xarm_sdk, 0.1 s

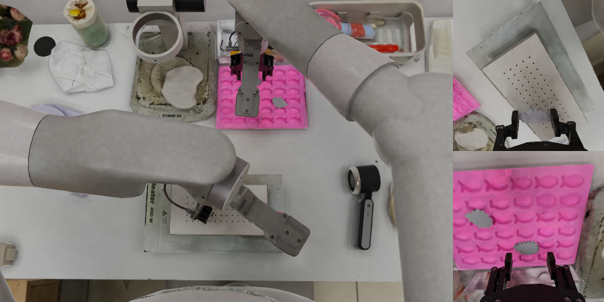R 525 -32 46, 0 -1 -100, 4 100 -1, 48. L 235 33 190, 0 0 -100, -86 50 0, 44. Camera 146 -9 878, 24 4 -97, 0 -100 -4
right.set_servo_cartesian([524.5, -32.5, 45.5, -179.4, 0.0, 177.7])
right.set_gripper_position(572)
left.set_servo_cartesian([234.8, 33.0, 189.6, -179.8, 0.2, -120.1])
left.set_gripper_position(524)

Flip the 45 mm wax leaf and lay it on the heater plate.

right.set_servo_cartesian([523.6, -32.4, 44.8, -179.6, -0.1, 177.6])
right.set_gripper_position(581)
left.set_servo_cartesian([234.8, 33.0, 189.6, -179.9, 0.3, -120.1])
left.set_gripper_position(447)
